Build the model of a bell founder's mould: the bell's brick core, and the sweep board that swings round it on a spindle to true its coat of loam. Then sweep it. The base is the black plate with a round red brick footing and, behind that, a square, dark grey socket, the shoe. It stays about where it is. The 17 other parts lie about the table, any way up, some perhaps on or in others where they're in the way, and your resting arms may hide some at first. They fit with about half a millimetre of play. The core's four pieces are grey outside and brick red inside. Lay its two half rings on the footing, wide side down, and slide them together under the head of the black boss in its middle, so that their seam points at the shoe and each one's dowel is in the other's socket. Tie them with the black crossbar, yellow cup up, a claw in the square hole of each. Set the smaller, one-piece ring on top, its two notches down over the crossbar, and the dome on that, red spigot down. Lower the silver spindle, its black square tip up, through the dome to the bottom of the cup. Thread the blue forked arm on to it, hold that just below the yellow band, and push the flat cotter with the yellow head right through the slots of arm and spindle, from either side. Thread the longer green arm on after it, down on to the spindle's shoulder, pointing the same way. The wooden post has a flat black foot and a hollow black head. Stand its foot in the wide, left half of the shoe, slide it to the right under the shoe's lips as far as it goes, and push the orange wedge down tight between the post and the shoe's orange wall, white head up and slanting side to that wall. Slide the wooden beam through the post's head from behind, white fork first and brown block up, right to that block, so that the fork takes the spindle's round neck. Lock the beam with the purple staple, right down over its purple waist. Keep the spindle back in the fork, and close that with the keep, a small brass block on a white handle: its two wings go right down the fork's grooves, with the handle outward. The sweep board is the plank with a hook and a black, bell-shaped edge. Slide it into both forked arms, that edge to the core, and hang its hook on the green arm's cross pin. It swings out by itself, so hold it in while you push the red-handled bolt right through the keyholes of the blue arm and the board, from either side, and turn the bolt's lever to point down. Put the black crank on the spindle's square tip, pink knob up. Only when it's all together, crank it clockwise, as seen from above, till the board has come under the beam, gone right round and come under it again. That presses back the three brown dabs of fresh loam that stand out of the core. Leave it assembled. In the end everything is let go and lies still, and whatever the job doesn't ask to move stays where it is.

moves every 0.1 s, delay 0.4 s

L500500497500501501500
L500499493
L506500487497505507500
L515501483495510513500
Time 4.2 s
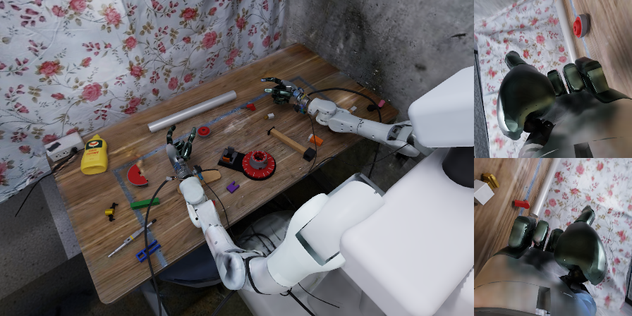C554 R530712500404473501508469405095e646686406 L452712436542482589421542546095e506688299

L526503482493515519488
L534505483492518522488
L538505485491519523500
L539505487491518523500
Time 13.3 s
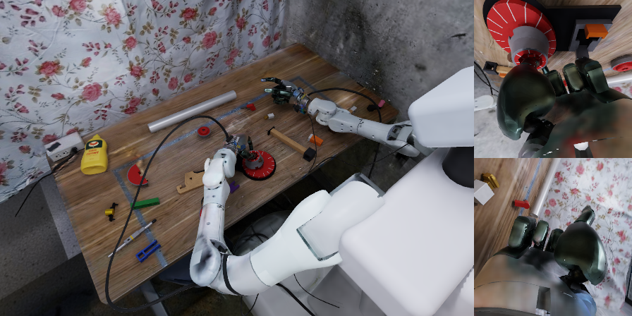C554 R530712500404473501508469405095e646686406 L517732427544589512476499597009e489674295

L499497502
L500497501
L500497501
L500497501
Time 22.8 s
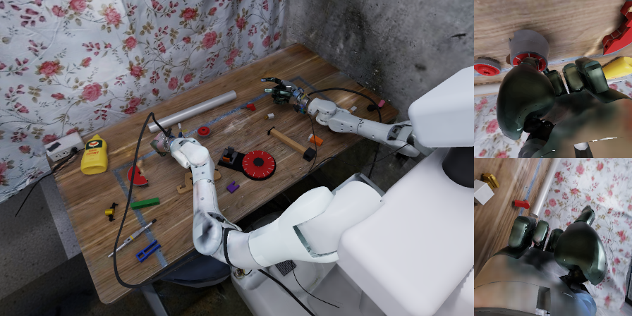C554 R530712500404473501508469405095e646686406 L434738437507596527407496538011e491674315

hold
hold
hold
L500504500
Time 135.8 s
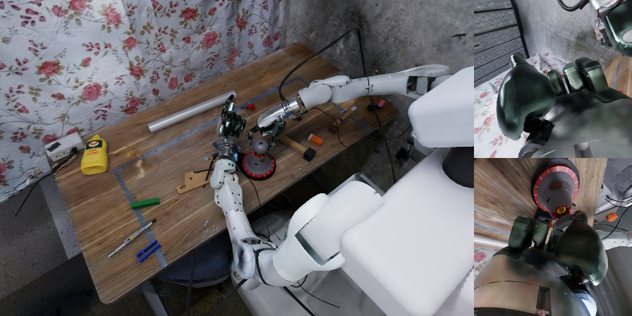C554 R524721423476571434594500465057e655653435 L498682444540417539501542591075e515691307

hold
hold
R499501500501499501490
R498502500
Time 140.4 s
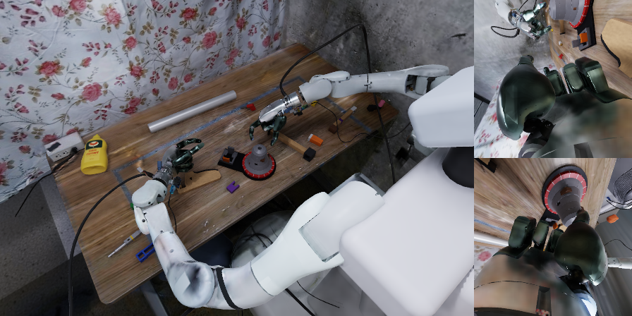C554 R526719430476572435594501466068e655652435 L465702406591505541464556574034e484664284

L469517463489505527500
L470518462489505527500
L471518462489505527500
L472519462489505527500e504479481
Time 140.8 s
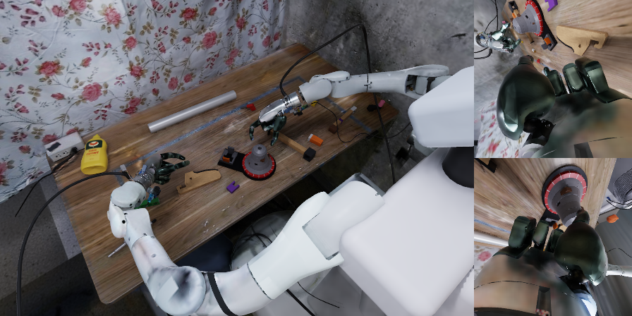C554 R526719430476572435594501466068e655652435 L452708392583546531447549569034e480652278

L473521461488506527500e505479481
L474521462489505526500
L474523461489505527500
L476526459488506527500
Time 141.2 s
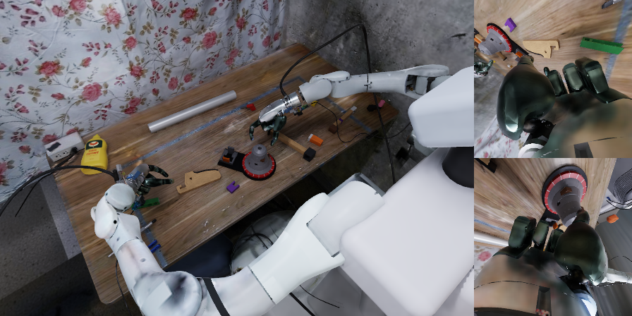C554 R526719430476572435594501466068e655652435 L437716376555582514433533567034e479639271

L478529458488505526500e515506478
L476531456487504527500
L481530461490503522500
L485529468492503518500e514519484
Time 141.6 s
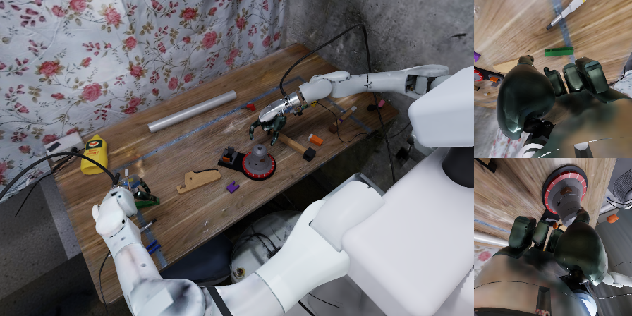C554 R526719430476572435594501466068e655652435 L425721365523597501429517569034e482634265

L491524477494502511500e512522489
L497518487498500505500
L497508496
L499506498
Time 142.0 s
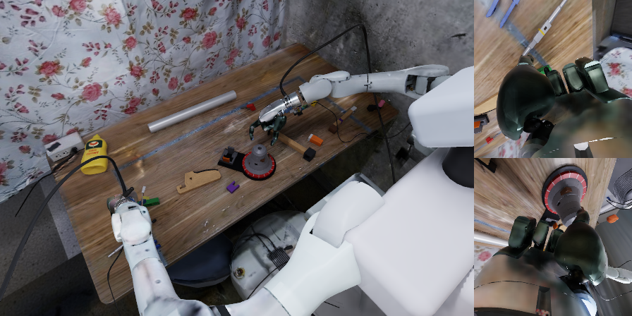C554 R526719430476572435594501466068e655652435 L414730350486598485430501572034e486637259

L500504498e505514498
L499502498e505514498
hold
hold
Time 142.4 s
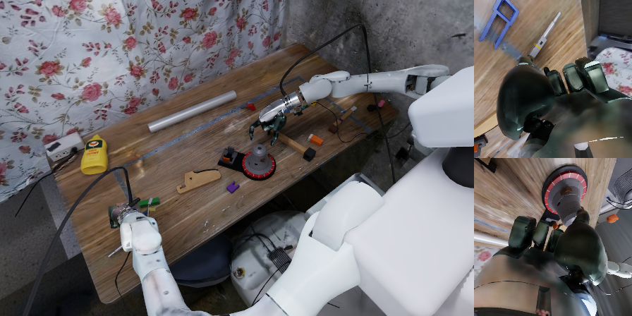C554 R526719430476572435594501466068e655652435 L413735347481597483431499572034e489643256

hold
L500502499
L501502499
hold
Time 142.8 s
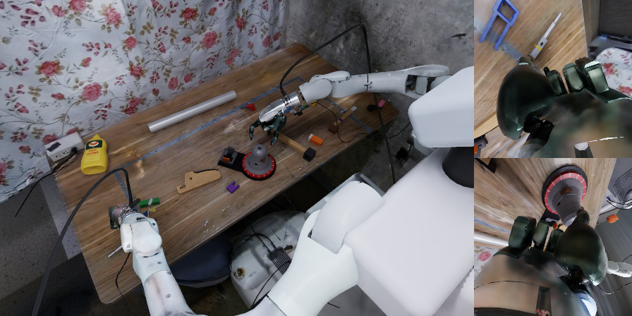C554 R526719430476572435594501466068e655652435 L413735347482597483431499572034e490645256

hold
hold
hold
L498508498
L496516495499500501500
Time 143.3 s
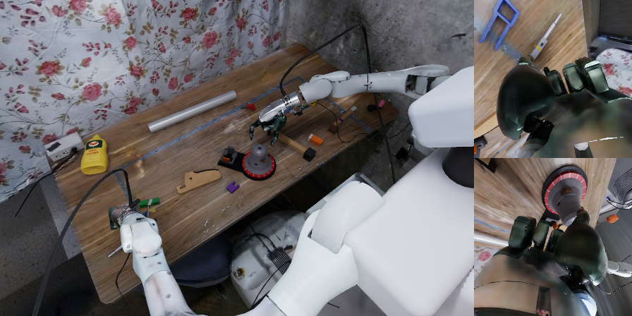C554 R526719430476572435594501466068e655652435 L413736347482597483430500572034e490646256

L494523493
L494525495e505524506
L495521496e507525505
L497516500
L496509501
L497508500
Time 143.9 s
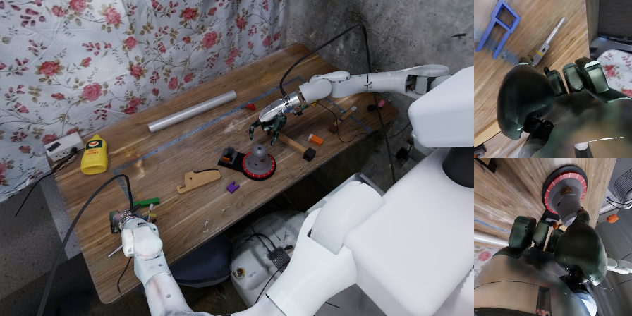C554 R526719430476572435594501466068e655652435 L411745344480596481431500572034e490649258

L499505500
hold
L501502500500500500466
L501502500500500500466
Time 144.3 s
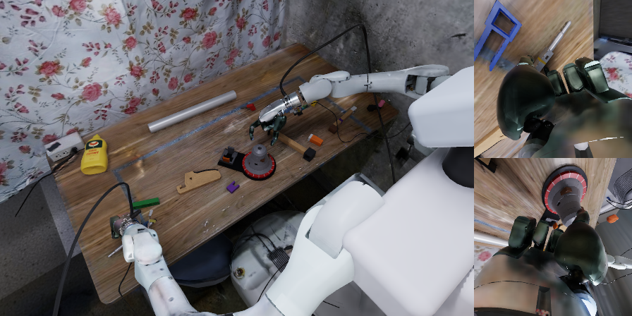C554 R526719430476572435594501466068e655652435 L410748344481597482430499572034e491654259

L500500500500500500490
L500500500500500500490
L500500500500500500490
L500496500
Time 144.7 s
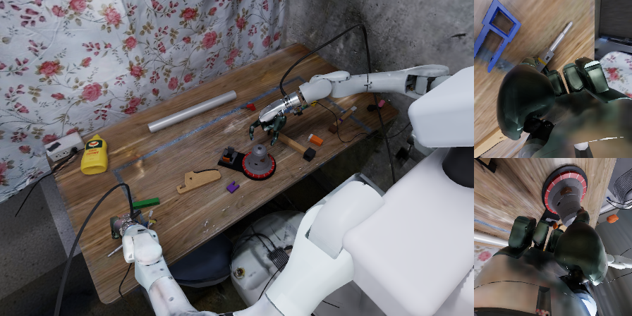C554 R526719430476572435594501466068e655652435 L410749344481597482430499572013e491654259

L500492500
L500482500
L499473501e503495492
L498470501e504495492
L498471501
L499482501
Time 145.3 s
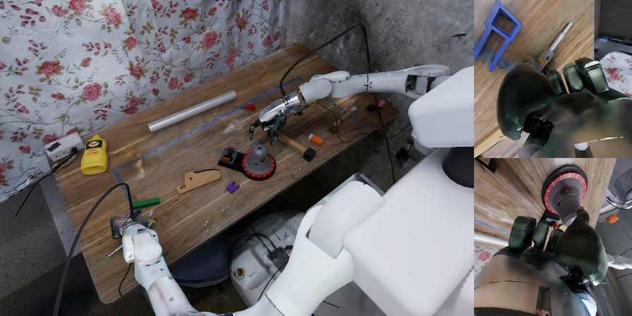C554 R526719430476572435594501466068e655652435 L410745343481597482430500572013e492653258

L499492500
L500498500
L500498501
L499497501
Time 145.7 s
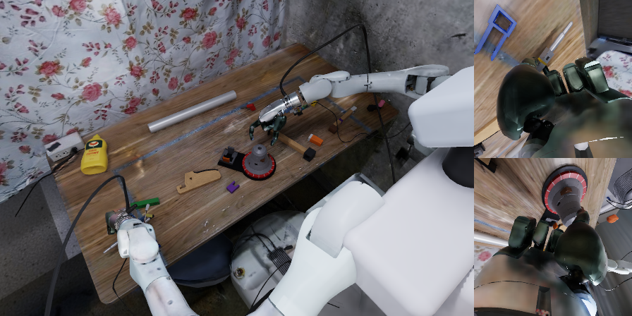C554 R526719430476572435594501466068e655652435 L410737344481597482430499572013e492651256

L499497501
L499498500
hold
hold
hold
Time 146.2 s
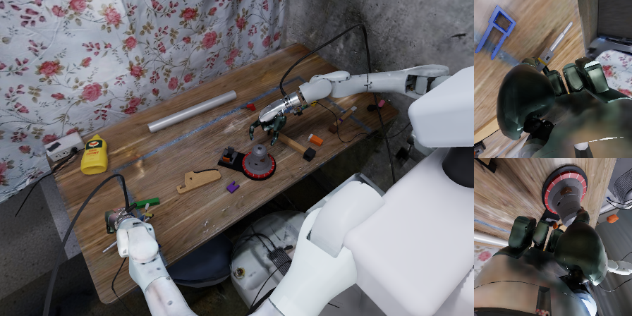C554 R526719430476572435594501466068e655652435 L410737344481597482430499572013e493651256

hold
R501498502 L503495502501500499490
R501495503 L505490504
R501492507502501501500 L519480514505500495490
R500488509504502502500 L533473523509499491490
R499486510506503503500 L543469530511500488490
R498485509508503504500 L547470532513500487490
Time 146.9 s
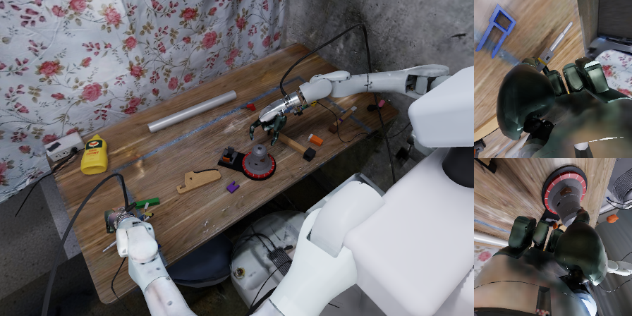C554 R527718431476572434594500466068e656651435 L411735344482597483430499572013e493651255

R497488507509503505500 L548471534513500487490
R497490505509504505500 L549473534513499486490
R497492504508504505500 L550474536513500486490
R496492504509503505500 L550474537514500486490
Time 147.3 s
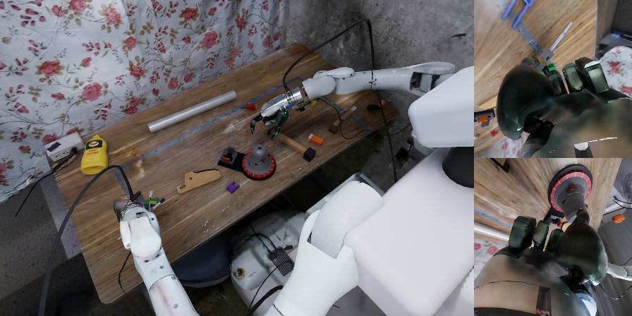C554 R527713436470576443592508462068e659649435 L429722357500600500430501571013e497653252

R496493504509503505500 L550474537514499486490
R496493503509504505500 L551476537514499486490
R496495503508504504500 L553477538514500486490e509514502
R496495502508504505500 L553477538514500485490e509514504
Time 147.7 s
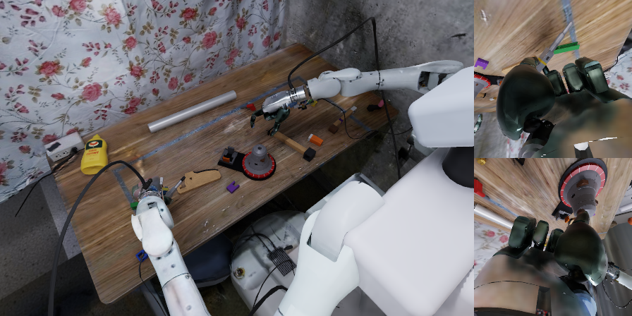C554 R526711439462581455589519459068e663647434 L449712371521596518429502571013e501658251

R496495503509504505500 L554479537514500485490
R497497502509504505500 L554480538514500485490
R496497500508504505500e504511493 L555480539514500485490
R497499500508504504500e503513492 L555480539515500485490
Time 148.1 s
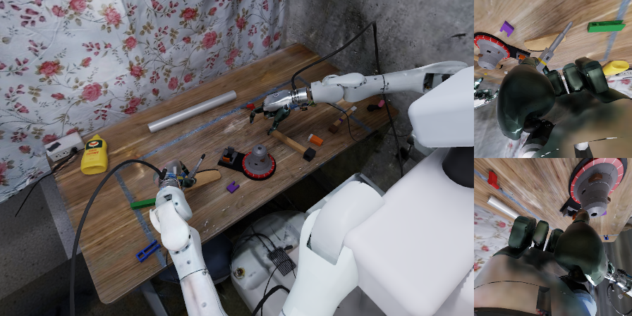C554 R524709442455583467585529457068e665647432 L467704384537587534429503570013e505664252

R495496501508504505500 L557481540515500485490
R494495502508504505500 L557482539514500484490e515523517
R495497501508503505500 L559483540515501484490e515523519
R495499500508503505500 L558486540515501485490
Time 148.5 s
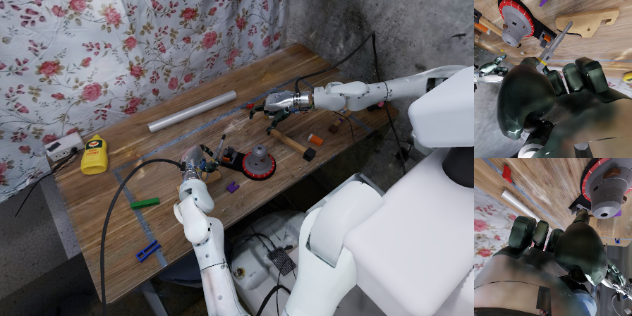C554 R524708444447583483580541456068e667651430 L490696400554567551429504570013e511674257

R496500500508504505500 L554493535513501485490
R495500499508504505500 L547497531511501487490
R496501499507503504500 L530502520507500492490
R496501500506503503500 L517504512504500496490
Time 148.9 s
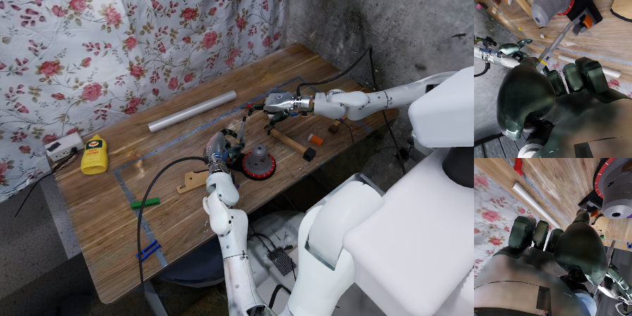C554 R522707447442581495575551458068e667654428 L509691413564545561430504571013e518682262

R498502501505503503500 L507504506
R498501500503502502500 L504504504
R499502500502501501500 L502502502
L501501502501500499490
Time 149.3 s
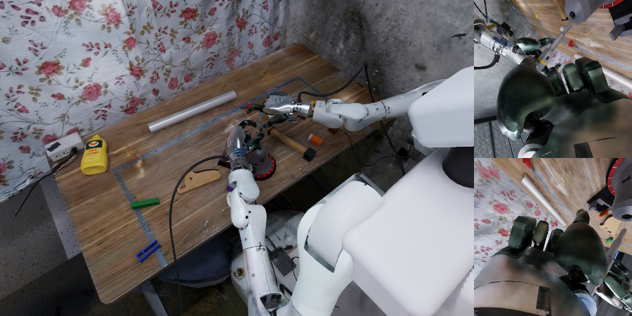C554 R520706447437577508569561461068e665659426 L521691422569530565430505571013e524688268

hold
hold
L501498501
L501498501
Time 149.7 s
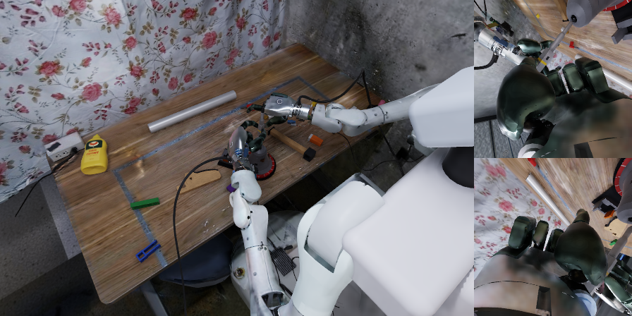C554 R520706448436576511568563462068e665661425 L522692422569530566430505571013e525689269

L501498501
hold
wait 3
L500501500502500500490
L501502499504500500490
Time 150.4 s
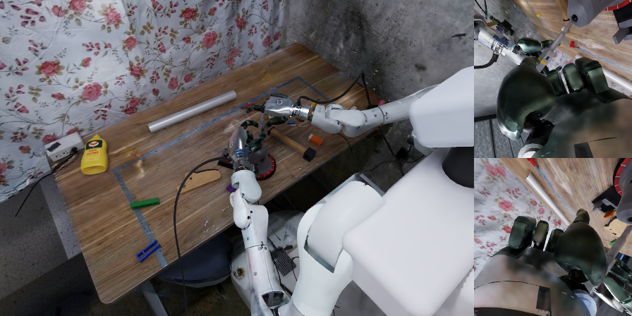C554 R520706447436576511568563462068e664662425 L522692422570529566430505572013e526689269

L500507499
L500509499
L500509499
L501508499
L501508499
L500509499
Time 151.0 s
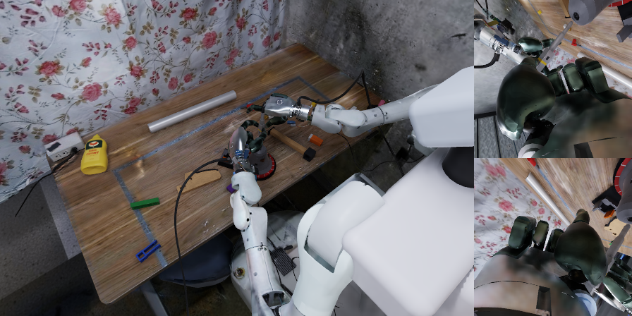C554 R520706447436576511568563462068e664662425 L522693422570527567430503572013e526689270

L500510499
L500510500
L500509500
L500507500
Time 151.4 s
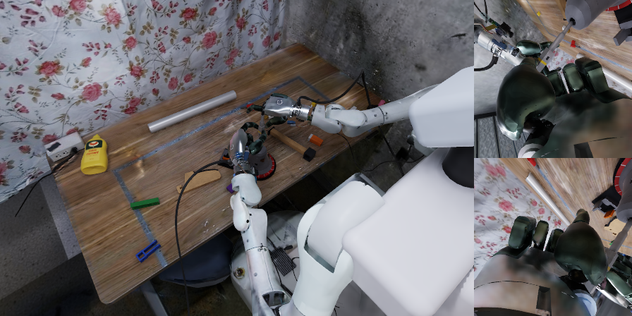C554 R520706447436576511568563462068e664662425 L522696422570527567430503572013e526689270

L500506500
L500504500
hold
hold
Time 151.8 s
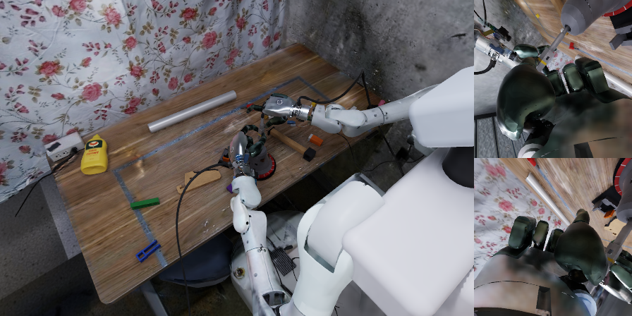C554 R520706447436576511568563462068e664662425 L522699422570527567430503572013e527689270

hold
L500500499
L500500499501500500490
L500503499
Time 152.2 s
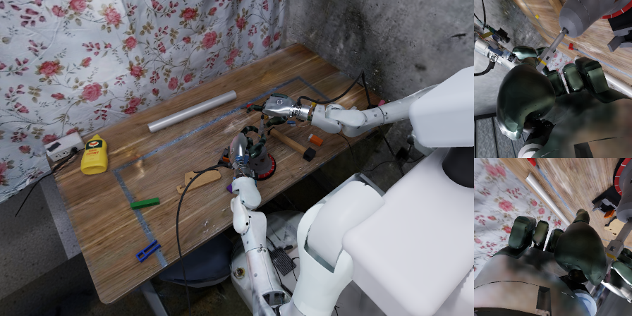C554 R520706447436576511568563462068e664662425 L523700422570527567430503572013e527689270

L499507499
L500506500
L500504500
L501503500
L500504500
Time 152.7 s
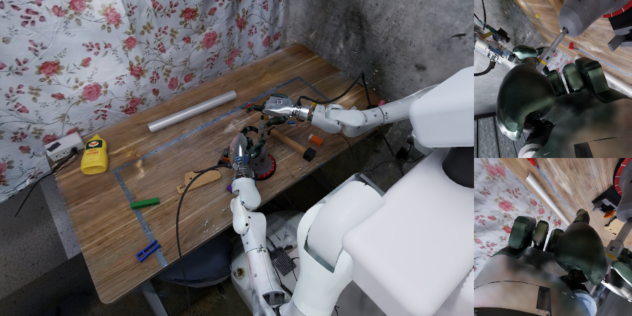C554 R520706447436576511568563462068e664662425 L522700422570526567430502572013e527689270

L500505500
L500504500
L500502500
hold
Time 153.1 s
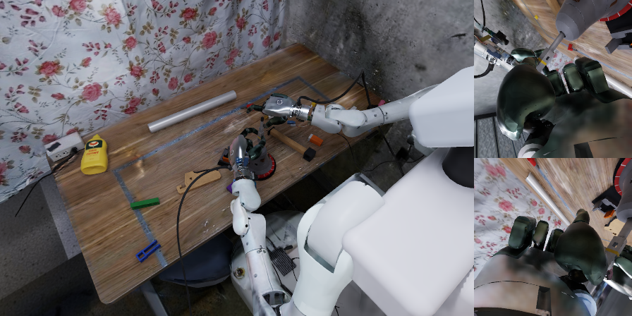C554 R520706447436576511568563462068e664662425 L522703422570526567430502572013e527690270

hold
hold
hold
hold
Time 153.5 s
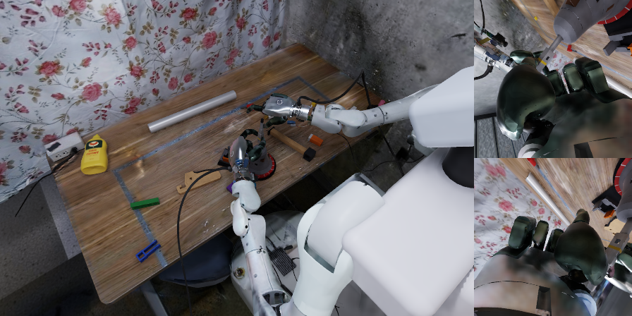C554 R520706447436576511568563462068e664662425 L522703422570526567430502572013e527690271

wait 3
L500505500
L500510500
L501511500
L501509500
L500506500
L500506500
L500506500
L501507500
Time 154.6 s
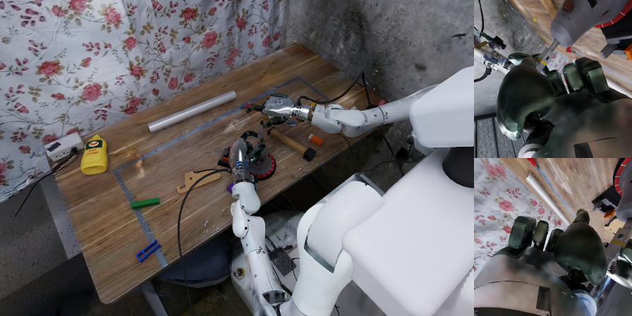C554 R520706447436576511568563462068e664662425 L523707422570526567430502572013e527690271

L500505500
L500505500
L500506500
L500505500
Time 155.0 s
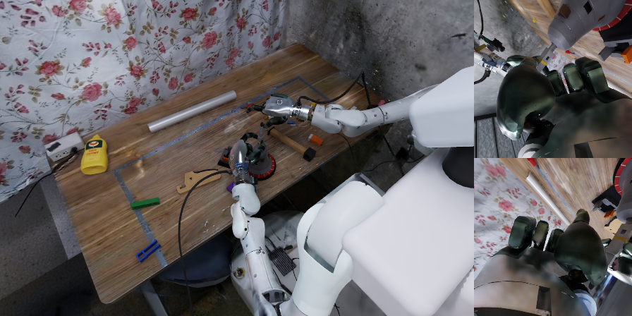C554 R520706447436576511568563462068e664662425 L522709422570526567430502572013e527690272

L500503500
hold
hold
hold
